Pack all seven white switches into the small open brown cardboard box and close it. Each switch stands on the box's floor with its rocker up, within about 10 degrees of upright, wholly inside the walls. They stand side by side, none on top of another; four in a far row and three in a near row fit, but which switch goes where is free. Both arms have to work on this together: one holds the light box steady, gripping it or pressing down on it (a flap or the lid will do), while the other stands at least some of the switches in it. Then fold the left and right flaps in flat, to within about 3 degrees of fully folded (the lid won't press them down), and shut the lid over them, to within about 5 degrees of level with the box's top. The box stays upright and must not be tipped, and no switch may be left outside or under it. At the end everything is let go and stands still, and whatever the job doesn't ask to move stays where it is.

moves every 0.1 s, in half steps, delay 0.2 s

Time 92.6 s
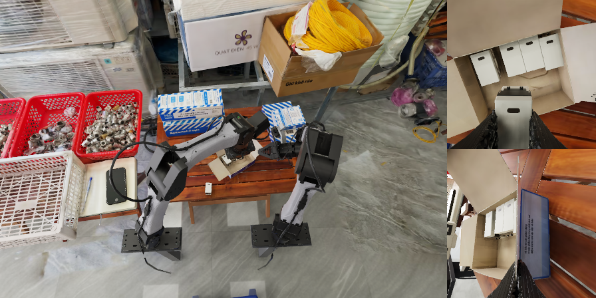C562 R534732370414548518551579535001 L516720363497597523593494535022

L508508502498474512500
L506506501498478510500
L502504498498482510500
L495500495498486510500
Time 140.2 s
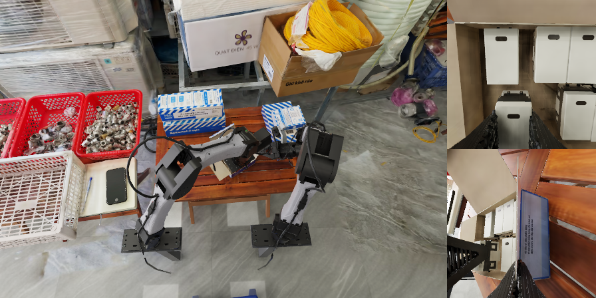C562 R535732370414548519552578535001 L512736358487597520582500557022

L502518500
L502516500
L502510500
L502506500
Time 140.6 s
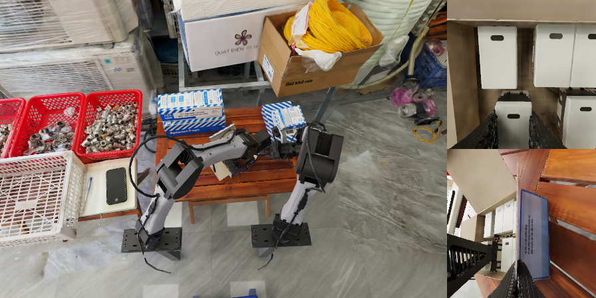C562 R535732370414548519552578535001 L512739358487597520582500557022

hold
hold
hold
hold
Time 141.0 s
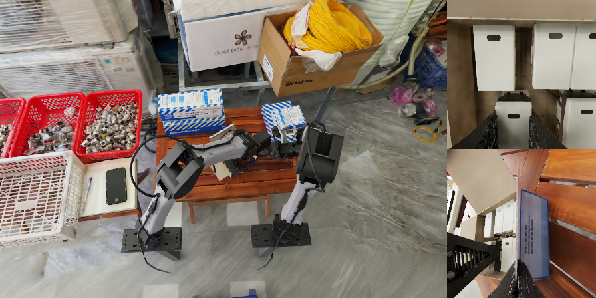C562 R535732370414548519552578535001 L512739358488597520582499557022

L500502500500500500522
L500500500500500500522
L500500500500500500514
hold
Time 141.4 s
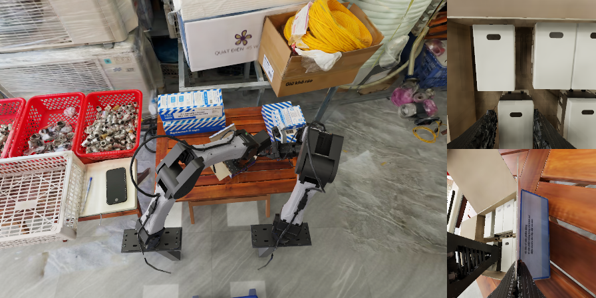C562 R535732370414548519552578535001 L512740358488597520582499557043

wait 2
L498496500
L498492500
L498482500
L498472500
L498448500
L498426500
L495408497503500496500
L486402489503500495500
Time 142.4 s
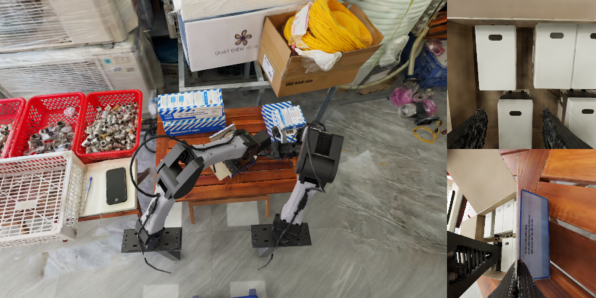C562 R535732370414548519552578535001 L512737358487597520582499557043

L466414475509500484492
L457420469518500471492
L450436463524500462488
L466446475530500453492
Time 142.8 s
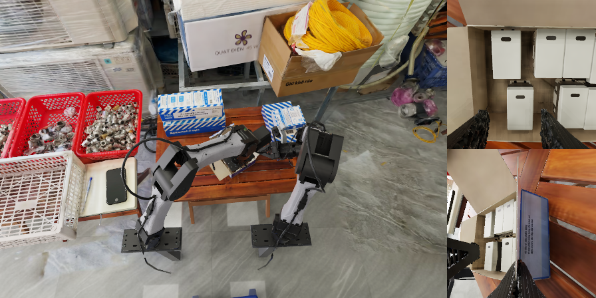C562 R535732370414548519552578535001 L505730353490597522582495557034

L480458486533500450489
L488464489535500448492
L491466492536502446489
L495468493536502446493
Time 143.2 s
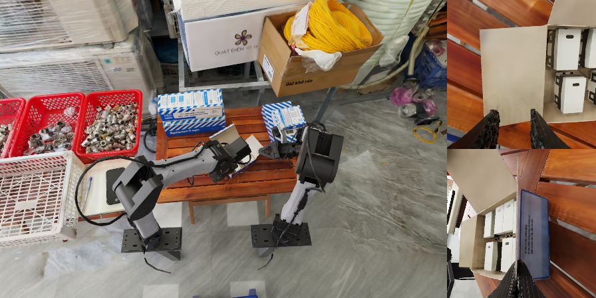C562 R535732370414548519552578535001 L496729346503595531581479555022

L499468496534502446491
L498470498534502446494
L502472500534502446494
L506474501534502446500
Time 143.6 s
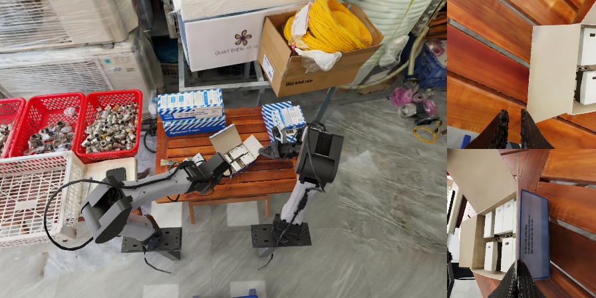C562 R535732370414548519552578535001 L489731340519588543575459552009

L519476508531504447495
L527476516530504451500
L536476524528504453500
L541474527528504453500
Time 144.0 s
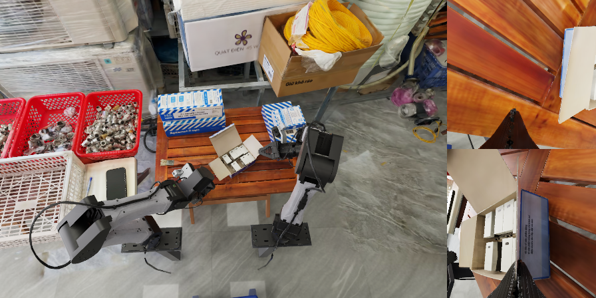C562 R535732370414548519552578535001 L484736337531580552567443547000

L543462527525504458500
L545460528524506462500
L543460527521506466500
L536472524519506469500
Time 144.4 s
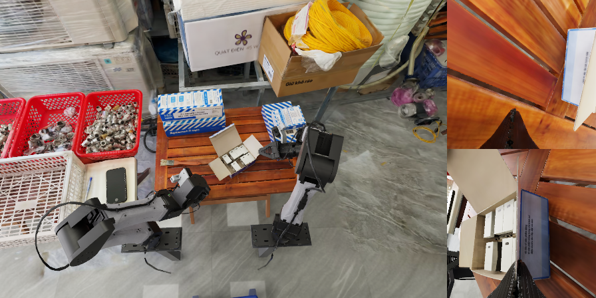C562 R535732370414548519552578535001 L485739338540571558560432543000

L532474521518506471500
L536472522521506470500
L536468522521506470500
L536464522520506471500
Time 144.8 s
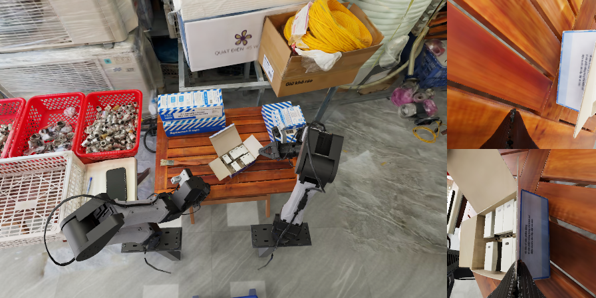C562 R535732370414548519552578535001 L486742339543567560556428541000

L536454522518506473500
L534450521517506475500
L531452519515506479500
L526460513512506482500
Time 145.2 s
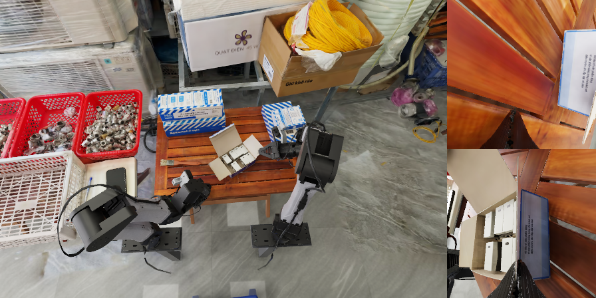C562 R535732370414548519552578535001 L487742340546563563552424538000

L522464511509506486500
L520466510509506487500
L518470510508506489500
L515472507508506489500
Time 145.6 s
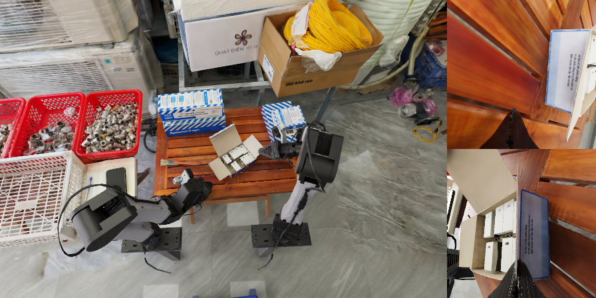C562 R535732370414548519552578535001 L488741341549560563550421537000

L513476507507504493500
L509484504505502495500
L504494503
hold
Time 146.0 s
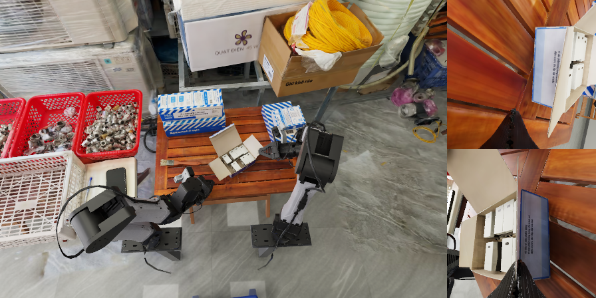C562 R535732370414548519552578535001 L490738342552556564547418534000

hold
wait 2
L512512513
L523522527
L533524539
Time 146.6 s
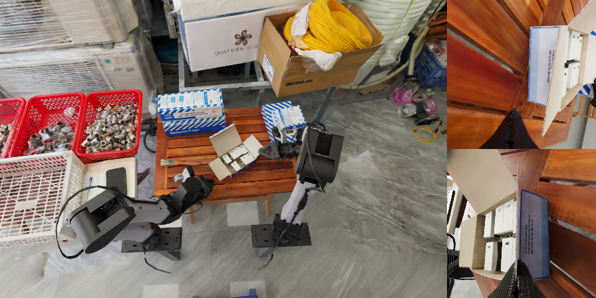C562 R535732370414548519552578535001 L491739342552557564548419534000

L541508549
L537484540508502491500
L524480523507502493500
L509464508
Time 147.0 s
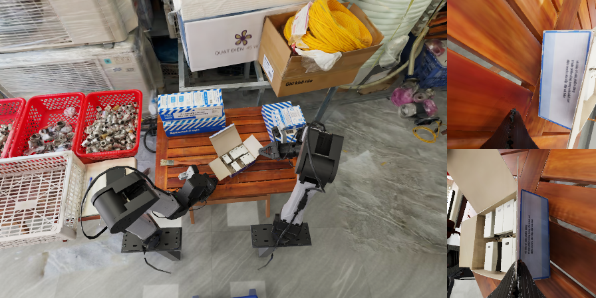C562 R535732370414548519552578535001 L495742348552557564548419534000

L504448503
L509430506
L511432506
L519462508490502510500
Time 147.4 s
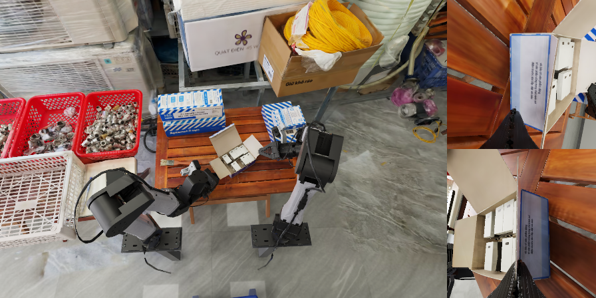C562 R535732370414548519552578535001 L497732349555550567543415529000

L526484512487500514500
L539506520487500514500
L548520526487500514500
L550548527487500512500
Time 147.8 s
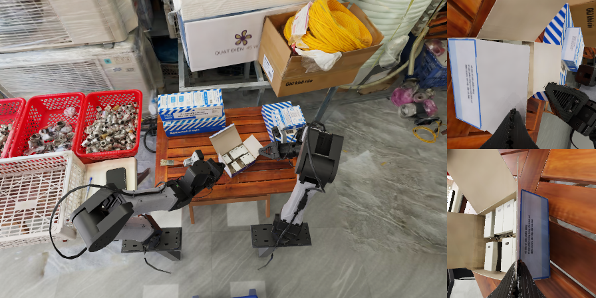C562 R535732370414548519552578535001 L502721354556549567542414528000

L548558524490498510500
R500500500500500500515 L537562518493498507500
R500500500500500500515 L533546517
R488480500501500496525 L520526514501496496500
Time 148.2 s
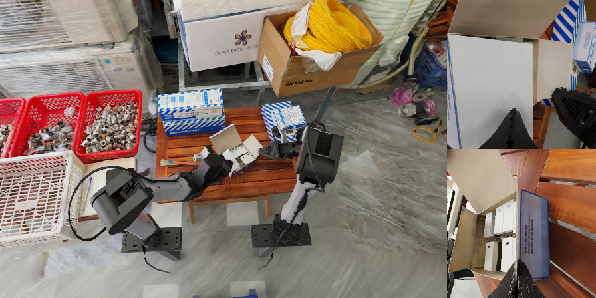C562 R535732370415549518552578534009 L510731358553558562549419533000

R475454503506498493515 L513516509503496495500
R465440501511498488514 L509508506501496494500
R465430503515500485507 L505510503
R466446497516502481500 L500514500
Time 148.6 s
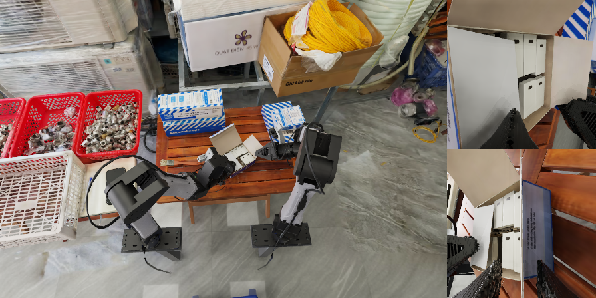C562 R531729368417554514556575536033 L512733359554555563547418531000

R464462497516502481500 L498516498
R464480499519502477500 L498518498496496501500
R465488503521502478500 L499520496495496503500
R467498510525502477500 L494498499499498506500
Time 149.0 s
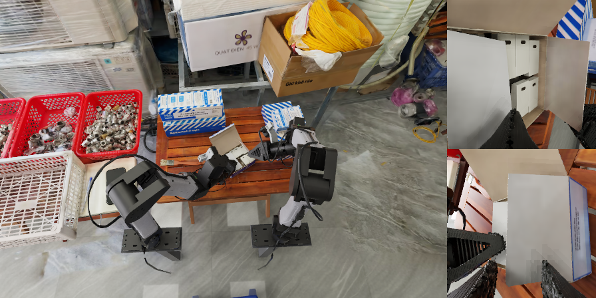C562 R524725363423562512561569539035 L512732359555554564547417530000

R468506516527504477500 L489472504501498506500
R477510524527504477500 L474468509509506518500
R481508531529504479500 L460468514517514528500
R490502539530506484500 L452472517525522538500
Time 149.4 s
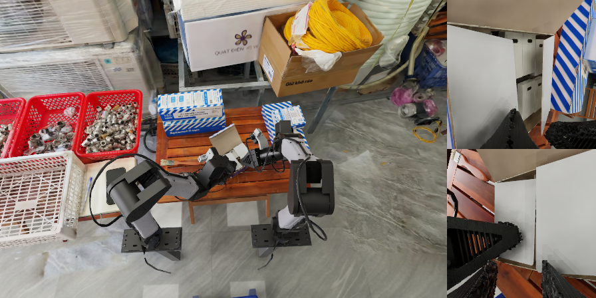C562 R518731356433573510569558543035 L511732359553556564550419530000

R492500539531504488500 L446482515526528544500
R498500538528506493500 L445488507525532548500
R503506537523506497500 L444492503524534550500
R505504534519506498500 L443498500524536550500
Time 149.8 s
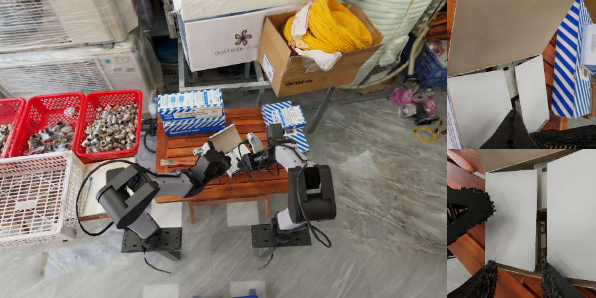C562 R516732356437576513572551546035 L504728363550556567563424517000

R508502532517508497500 L441502500524536552500
R508500532515508497500 L443506500522536551500
R510500531515508497500 L447504501522538551500
R510500531513506497500 L450506506522538550500
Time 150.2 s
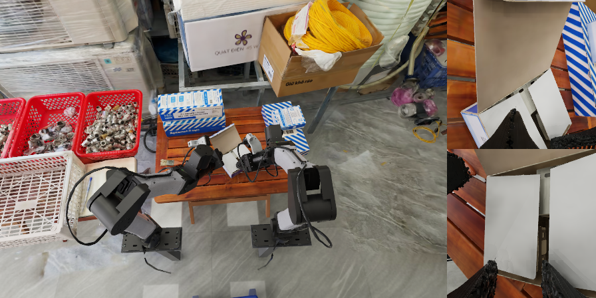C562 R516733356436575515572551547035 L495727367545558568580441497000

R510500531513506497500 L451508508524538550500
R512478531513506497500 L457512512524538550500
R514456531513506497500 L462514515524538550500
R539444541513504497514 L472518519523536548500
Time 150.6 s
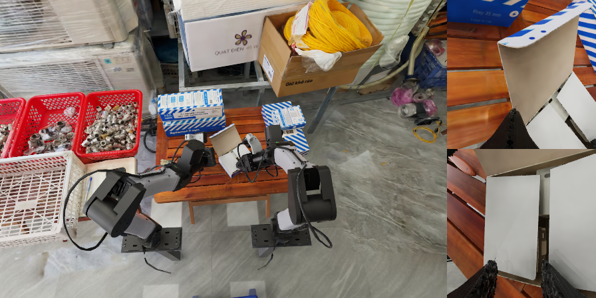C562 R516733357436575515572551547035 L488727371542559569590461479000

R563430550515504497514 L479522522521536545500
R561432549515502499508 L488518520517530534500
R558438536512496500515 L496508528518528530500
R548446524507492504514 L504498531521526525500
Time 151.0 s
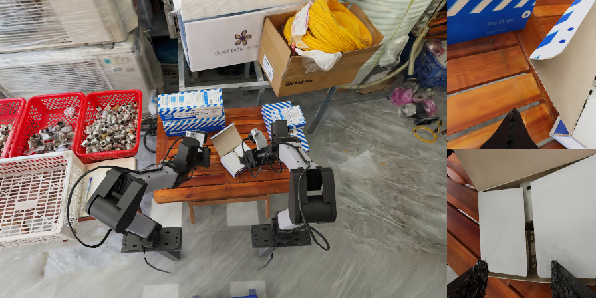C562 R525728363441577522577546544048 L484732373538562568592481466000

R546446524507490506508 L505496534522524523500
R536450522507492507500 L506490532519520516500
R523452519508490510513 L508486532518518514500
R515454515508490510512 L510484531518516512500
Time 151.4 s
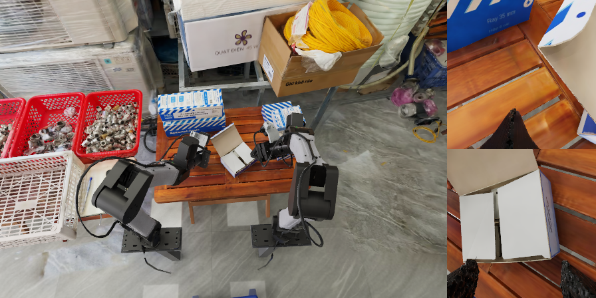C562 R534724366443579522578544544062 L483735375537563568590494457000

R514454519508492512507 L510486529516516511500
R510454520510494512500 L507488524514514511500
R506456520510494512500 L505486524513512509500
R505456517510494512500 L506486522511510506500
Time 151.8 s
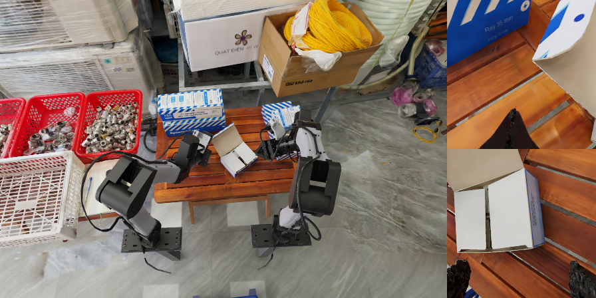C562 R538723367443580520578544545074 L483736378537562569587503451000

R504454519510494512500 L506488522511510506500
R504456521510496512500 L506490522511510506500
R502456521510496512500 L506488522509508504500
R498460518510496512500 L504486519508506502500
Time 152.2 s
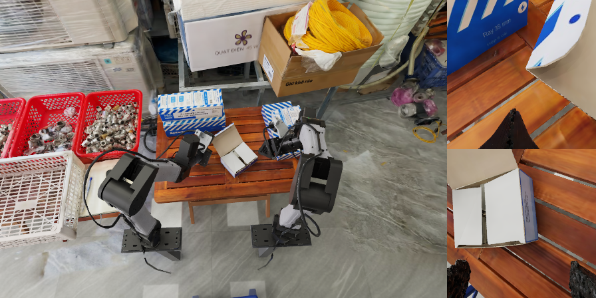C562 R541721367443580519577544546074 L483736379537562569585508448000

R494462517510498512500 L505484517508504500500
R491464516510498512500 L505484515506504499500
R491464516510498512500 L503486515506504499500
R491464516510498512500 L503486513
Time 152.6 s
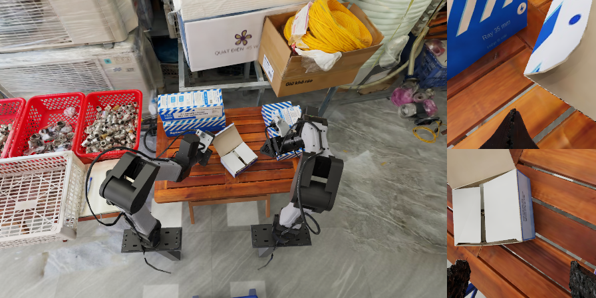C562 R542721367443580519577544546074 L484736380537561570584510447000

R491464516510498512500 L504488511
R491468516510498512500 L505492505
R490478510508498512500 L504496501
R491488504504498509500
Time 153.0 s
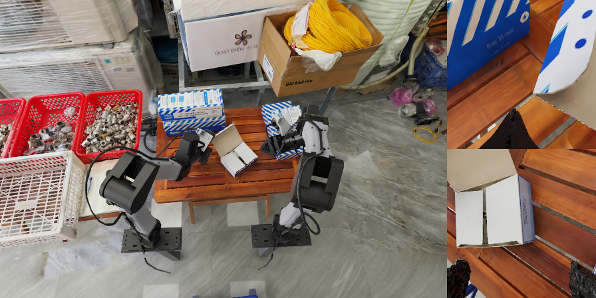C562 R542717369441578521576544548074 L484735381538559571584511447000

R494494501503500507500
R498496502
hold
hold
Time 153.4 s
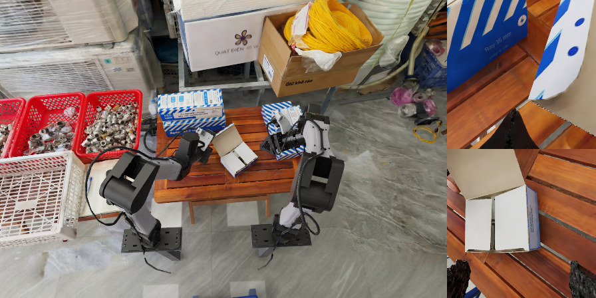C562 R540716369438576522574546549074 L484735381538559571584511446000

hold
hold
R513496505500500498505 L501512515506508511500
R527490510500500498505 L503522527514516523500
R525492509 L505528534518520530500
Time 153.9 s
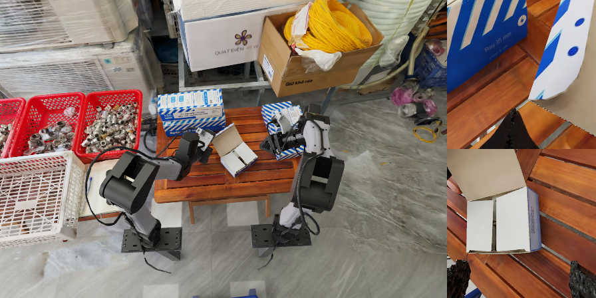C562 R541716369438575522574546549076 L484735382538559571583511446000

R514496503 L507522534522522533500
R501502494 L509508526521518527500
R499502494 L505498524518512520500
R499502496 L504496511512500513500
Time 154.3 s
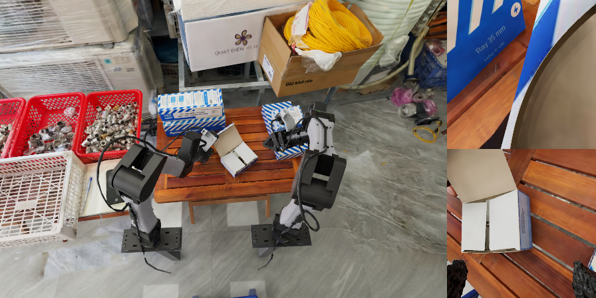C562 R544715371438575523574546549079 L485740386537560571574526438000

L504500501509492508500
L506492489505488505500
L510486480501486504500
L507462475500488502500
